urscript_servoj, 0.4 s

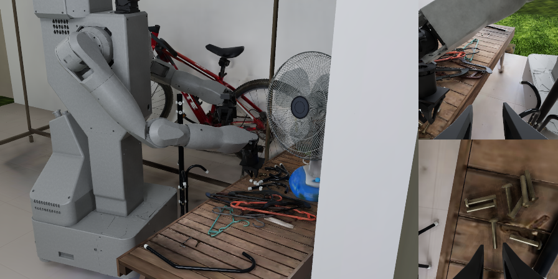R joints -34 13 54 44 27 -38 50, 543 294 20, 3 37 -93, 100 -9 -1, 18. L joints -31 55 13 -98 39 -13 78, 364 373 238, 13 -95 -28, -99 -13 -1, 29. Camera 996 -1599 904, -32 88 -34, 94 34 0
servoj([-0.6014, 0.2209, 0.9400, 0.7759, 0.4645, -0.6710, 0.8810]) # right
rq_move(204) # right
servoj([-0.5333, 0.9609, 0.2234, -1.7099, 0.6851, -0.2326, 1.3696]) # left
rq_move(173) # left

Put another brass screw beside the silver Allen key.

servoj([-0.6171, 0.2275, 0.9736, 0.7406, 0.4131, -0.6567, 0.8511]) # right
rq_move(200) # right
rq_move(171) # left
